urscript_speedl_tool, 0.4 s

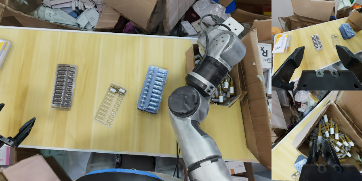R 217 639 249, 27 94 20, 70 -5 -71, 9. L -281 545 65, 35 58 73, 91 -4 -41, 81. Camera 753, 0 98 22, 100 0 0

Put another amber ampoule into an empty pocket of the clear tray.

speedl(in_tool([-0.031, -0.159, -0.066, 0.17, 0.32, -0.81]), a=5) # right
rq_move(246) # right
speedl(in_tool([0.000, 0.000, 0.000, 0.00, 0.00, 0.00]), a=5) # left
rq_move(0) # left
